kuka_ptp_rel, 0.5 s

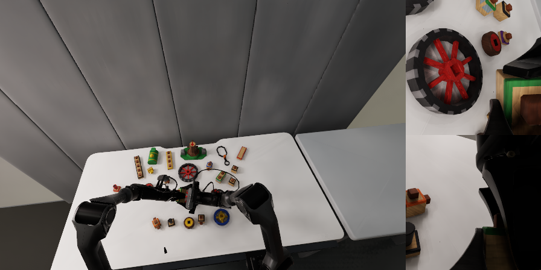R joints 30 119 -46 -44 -53 -5, 321 43 112, 34 88 -33, 92 -25 29, 63. L joints -13 110 -55 -82 49 73, 323 45 110, 9 -82 -57, -39 -55 74, 31. Camera -75 -47 1007, 65 -4 -76, -9 -100 -3

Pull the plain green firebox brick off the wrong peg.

R: PTP_REL {A1 0.00, A2 0.00, A3 0.00, A4 0.00, A5 -0.06, A6 0.00}
R: GRIP(77.0)
L: PTP_REL {A1 0.08, A2 -0.12, A3 0.20, A4 0.05, A5 0.04, A6 0.08}
L: GRIP(0.0)
